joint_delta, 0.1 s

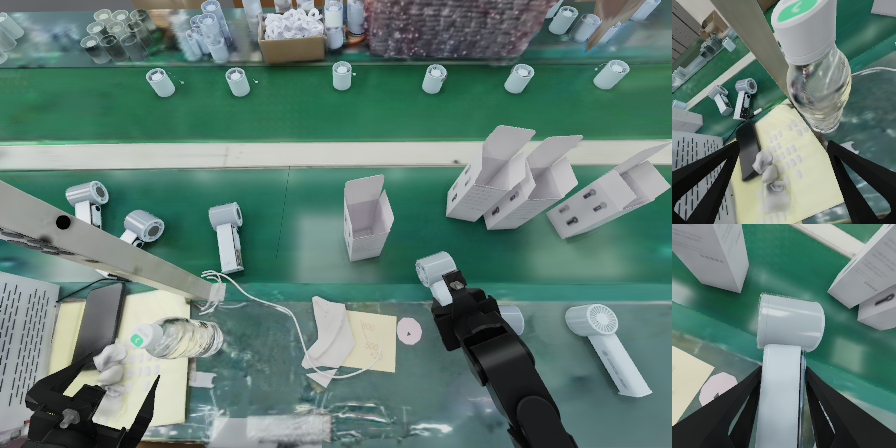R joints -17 39 23 -90 -30 3 55, 488 -317 69, 62 5 -78, 34 -92 21, 47. L joints -6 -21 -5 126 2 -13 -66, 367 229 151, 78 -1 -62, -33 -85 -41, 99. Camera 403 -108 643, 39 1 -92, 0 -100 -2

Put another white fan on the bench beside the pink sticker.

R548503481435519438519455
